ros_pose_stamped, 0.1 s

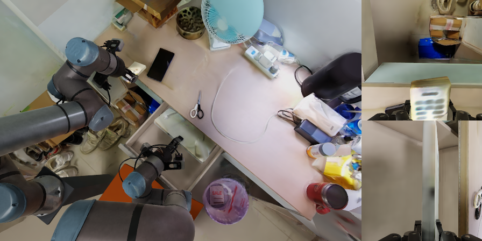R 480 -20 -22, 77 -10 -64, 63 -8 77, 20. L 593 299 89, 33 -4 -94, 13 99 0, 48. Camera 384 -91 874, 19 13 -97, 55 -84 0
right_pose: {position: {x: 0.4805, y: -0.0203, z: -0.0222}, orientation: {x: 0.680, y: 0.596, z: 0.284, w: 0.320}}
right_gripper: {position: 0.0203}
left_pose: {position: {x: 0.5929, y: 0.2987, z: 0.0894}, orientation: {x: 0.062, y: 0.983, z: -0.011, w: 0.171}}
left_gripper: {position: 0.0482}

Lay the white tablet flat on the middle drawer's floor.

right_pose: {position: {x: 0.4657, y: -0.0193, z: -0.0475}, orientation: {x: 0.689, y: 0.605, z: 0.265, w: 0.299}}
right_gripper: {position: 0.0000}
left_gripper: {position: 0.0078}
